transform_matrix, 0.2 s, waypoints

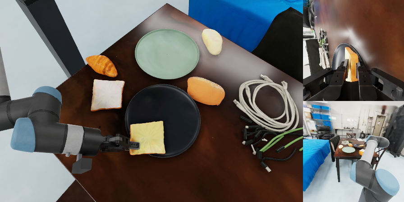R 935 -223 52, 61 59 -53, -39 -36 -85, 13. Camera 1078 -294 652, -30 33 -89, 75 67 0
matrix: 0.692 -0.390 0.607 0.935 -0.722 -0.364 0.589 -0.223 -0.009 -0.845 -0.534 0.052; gripper: 0.013

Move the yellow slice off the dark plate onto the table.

matrix: 0.692 -0.386 0.610 0.936 -0.722 -0.367 0.587 -0.223 -0.003 -0.846 -0.533 0.081; gripper: 0.000
